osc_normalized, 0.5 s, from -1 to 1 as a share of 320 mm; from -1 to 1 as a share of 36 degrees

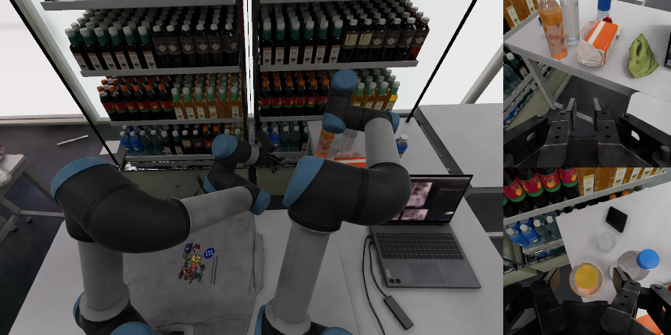R 831 -369 269, 48 -15 -87, -29 -96 0, 64. L 603 -133 221, 34 -66 -67, -89 -46 0, 20. Camera -54 -59 987, 64 3 -77, 2 -100 -2

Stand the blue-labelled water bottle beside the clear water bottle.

[-0.009, 0.002, 0.092, 0.000, 0.000, 0.000, -0.51, 0.000, 0.000, 0.000, 0.000, 0.000, 0.000, 0.53]
